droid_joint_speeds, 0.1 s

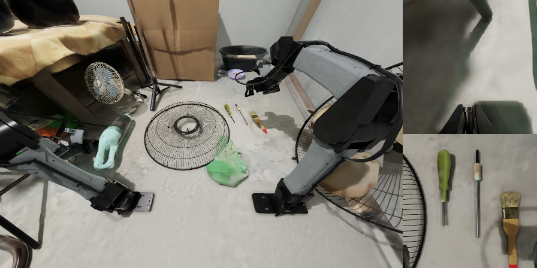R joints 3 105 105 -59 -5 -8, 456 -269 224, 50 11 -86, 22 -98 0, 98. L joints 63 116 56 5 46 51, 297 628 15, 82 3 -57, -2 -100 -7, 9. Camera -69 -3 548, 62 2 -78, 1 -100 -1

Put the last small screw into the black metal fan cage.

[0.00, 0.00, 0.00, 0.00, 0.00, 0.00, 0.00, 0.00, 0.00, 0.02, -0.01, 0.01, 0.02, 0.81]
